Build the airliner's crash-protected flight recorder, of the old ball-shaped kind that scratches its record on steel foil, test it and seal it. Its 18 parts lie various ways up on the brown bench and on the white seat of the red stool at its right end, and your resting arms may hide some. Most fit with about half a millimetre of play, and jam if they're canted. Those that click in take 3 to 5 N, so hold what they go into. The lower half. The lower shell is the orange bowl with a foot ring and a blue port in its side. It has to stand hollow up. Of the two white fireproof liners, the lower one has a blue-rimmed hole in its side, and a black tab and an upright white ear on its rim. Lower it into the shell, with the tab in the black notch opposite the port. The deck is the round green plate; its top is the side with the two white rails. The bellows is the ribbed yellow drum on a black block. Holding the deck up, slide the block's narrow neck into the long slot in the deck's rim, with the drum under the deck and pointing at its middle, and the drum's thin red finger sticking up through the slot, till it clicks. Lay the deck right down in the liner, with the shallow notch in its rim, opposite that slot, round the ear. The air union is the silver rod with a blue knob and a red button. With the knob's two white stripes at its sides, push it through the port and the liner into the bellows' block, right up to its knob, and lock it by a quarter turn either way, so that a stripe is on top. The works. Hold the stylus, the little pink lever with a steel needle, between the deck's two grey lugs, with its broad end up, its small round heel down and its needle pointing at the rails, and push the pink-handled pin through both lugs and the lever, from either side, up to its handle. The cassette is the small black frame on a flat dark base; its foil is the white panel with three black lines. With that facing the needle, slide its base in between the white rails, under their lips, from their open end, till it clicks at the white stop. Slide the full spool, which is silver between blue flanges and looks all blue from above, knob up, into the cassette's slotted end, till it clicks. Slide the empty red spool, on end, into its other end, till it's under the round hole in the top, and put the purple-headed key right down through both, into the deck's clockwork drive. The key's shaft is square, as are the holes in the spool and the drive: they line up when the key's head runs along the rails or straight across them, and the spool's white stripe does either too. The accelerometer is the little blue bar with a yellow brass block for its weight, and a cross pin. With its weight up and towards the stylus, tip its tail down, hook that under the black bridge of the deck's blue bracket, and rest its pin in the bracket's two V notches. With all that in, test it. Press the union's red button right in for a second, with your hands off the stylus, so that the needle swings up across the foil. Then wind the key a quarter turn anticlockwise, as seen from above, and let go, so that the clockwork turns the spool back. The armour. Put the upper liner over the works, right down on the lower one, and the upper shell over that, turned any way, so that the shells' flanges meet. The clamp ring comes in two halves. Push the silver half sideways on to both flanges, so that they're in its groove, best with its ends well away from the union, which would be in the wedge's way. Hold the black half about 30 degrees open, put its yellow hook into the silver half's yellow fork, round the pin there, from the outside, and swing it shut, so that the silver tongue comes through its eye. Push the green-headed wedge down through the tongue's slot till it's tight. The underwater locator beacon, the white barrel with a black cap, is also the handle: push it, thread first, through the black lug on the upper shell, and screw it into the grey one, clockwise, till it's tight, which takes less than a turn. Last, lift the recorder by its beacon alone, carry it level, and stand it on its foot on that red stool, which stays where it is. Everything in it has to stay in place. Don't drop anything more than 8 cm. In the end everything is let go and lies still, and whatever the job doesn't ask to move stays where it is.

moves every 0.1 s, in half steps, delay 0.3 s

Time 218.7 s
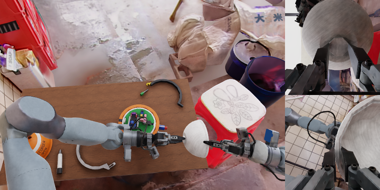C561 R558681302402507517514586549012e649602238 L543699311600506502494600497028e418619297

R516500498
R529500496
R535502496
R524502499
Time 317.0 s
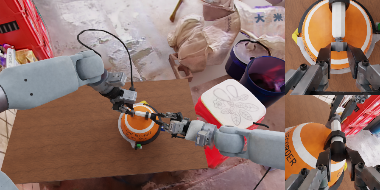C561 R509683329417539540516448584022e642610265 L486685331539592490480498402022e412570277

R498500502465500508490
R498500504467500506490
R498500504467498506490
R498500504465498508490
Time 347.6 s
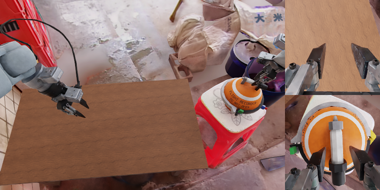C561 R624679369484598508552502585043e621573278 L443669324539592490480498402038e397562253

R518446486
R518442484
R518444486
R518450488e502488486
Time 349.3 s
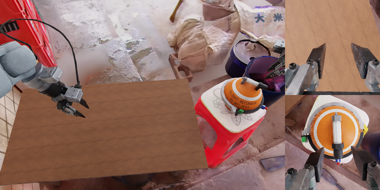C561 R627661366484599506552503585044e621568273 L443669324539592490480498402039e397562253

hold
hold
hold
hold
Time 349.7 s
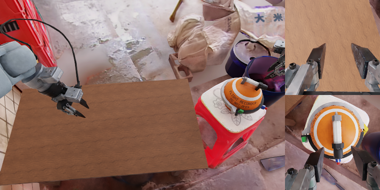C561 R628661366485599506552503585044e621568273 L443669324539592490480498402039e397562253

hold
hold
hold
hold
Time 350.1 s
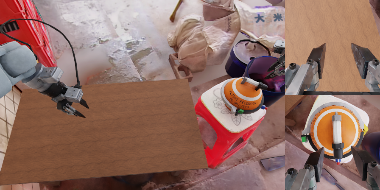C561 R628661366485599506552503585044e621568273 L443669324539592490480498402039e397562253

hold
hold
hold
hold
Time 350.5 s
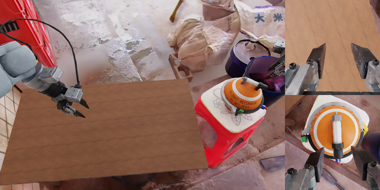C561 R628661366485599506552503585044e621568273 L443669324539592490480498402039e397562253

done
